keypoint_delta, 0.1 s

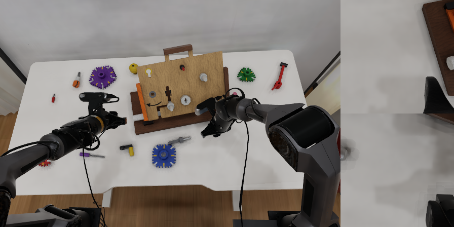R 122 825 296, -4 100 1, 88 3 48, 16. L -245 705 318, 3 82 57, 100 -1 -4, 30. Camera 873, -5 91 41, 100 6 0

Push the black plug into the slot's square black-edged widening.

R474485487485495523455497507 L500500500504500500496500500
